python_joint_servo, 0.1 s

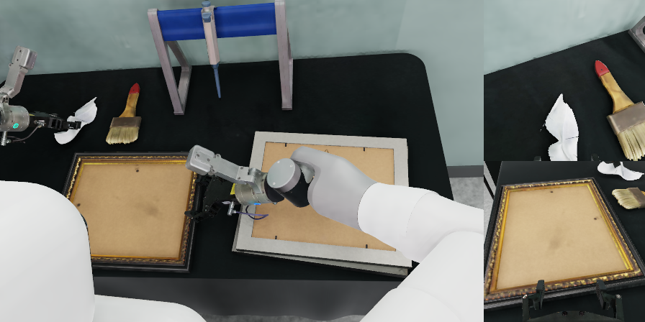R joints 61 38 -98 -86 52 1 22, 393 41 60, 12 84 -53, 99 -14 0, 69. L joints -53 51 59 -52 -52 37 -25, 598 418 60, 55 -18 -82, -30 -95 1, 68. Camera 11 -208 875, 50 17 -85, 9 -99 -14
right.servo_j([1.056, 0.670, -1.717, -1.505, 0.900, 0.016, 0.381])
right.gripper.move(0.069)
left.servo_j([-0.932, 0.894, 1.035, -0.909, -0.908, 0.641, -0.431])
left.gripper.move(0.068)

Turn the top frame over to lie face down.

left.servo_j([-0.934, 0.915, 1.027, -0.942, -0.917, 0.661, -0.421])
left.gripper.move(0.069)
